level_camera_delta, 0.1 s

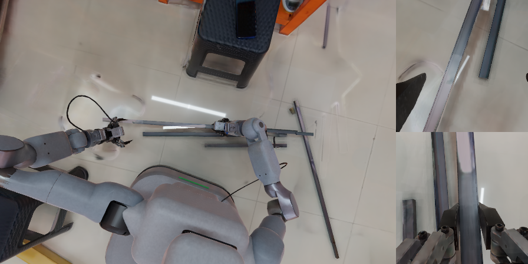R 122 1341 2, -52 85 3, 7 0 100, 21. L -298 1239 -14, 55 82 15, 26 0 -97, 101. Camera 1443, 3 100 -2, 100 -3 0

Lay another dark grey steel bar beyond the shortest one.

R440511538500496500479 L500500500500500500501
